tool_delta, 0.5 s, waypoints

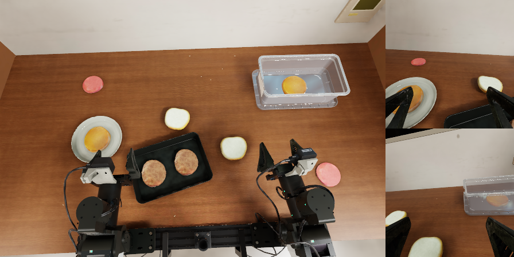R 238 600 185, -18 6 98, 97 15 17, 93. L -227 614 166, -3 12 99, 100 -6 4, 93. Camera 789, -1 93 37, 100 1 0

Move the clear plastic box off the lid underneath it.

R507538532476483530453
